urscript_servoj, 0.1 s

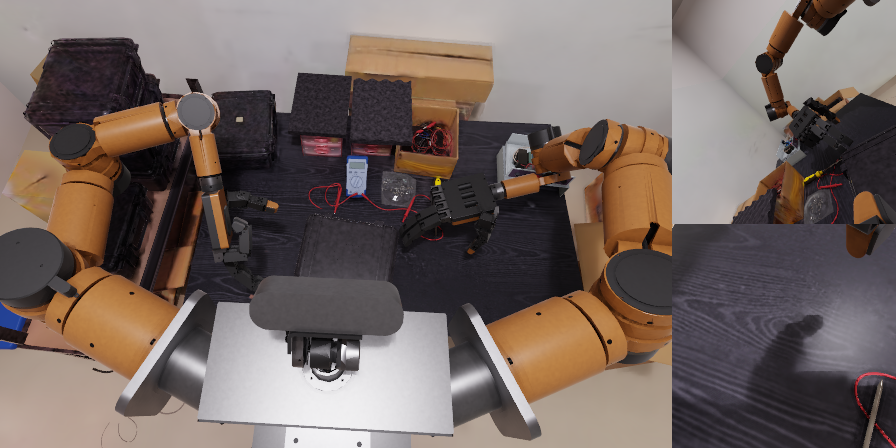R joints -17 52 109 50 -123 -89 37, 329 -320 118, -38 -17 -91, -41 -85 33, 150, tips -93 -46 167, -182 -206 119, -159 -230 114, -37 -90 43, -19 -109 36. L joints 3 58 -9 -77 41 -97 1, 250 159 314, 30 -89 -34, -95 -29 -6, 151, tips -96 48 166, -181 206 117, -157 230 113, -37 91 41, -19 109 34. Camera -141 -19 1194, 42 3 -91, 5 -100 -1
servoj([-0.2880, 0.9078, 1.9089, 0.8656, -2.1382, -1.5611, 0.6386]) # right
rq_move(0) # right
set_thumb([-0.093, -0.046, 0.167]) # right
set_index([-0.182, -0.206, 0.119]) # right
set_middle([-0.159, -0.230, 0.114]) # right
set_ring([-0.037, -0.090, 0.043]) # right
set_little([-0.019, -0.109, 0.036]) # right
servoj([0.0543, 1.0117, -0.1502, -1.3405, 0.7103, -1.6924, 0.0210]) # left
rq_move(1) # left
set_thumb([-0.096, 0.048, 0.166]) # left
set_index([-0.181, 0.206, 0.117]) # left
set_middle([-0.157, 0.230, 0.113]) # left
set_ring([-0.037, 0.091, 0.041]) # left
set_little([-0.019, 0.109, 0.034]) # left

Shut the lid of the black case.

servoj([-0.3077, 0.8996, 1.9113, 0.8422, -2.1409, -1.5786, 0.6396]) # right
set_thumb([-0.093, -0.047, 0.167]) # right
set_little([-0.018, -0.109, 0.036]) # right
rq_move(2) # left
set_middle([-0.157, 0.229, 0.114]) # left
set_ring([-0.037, 0.091, 0.042]) # left
set_little([-0.018, 0.109, 0.035]) # left
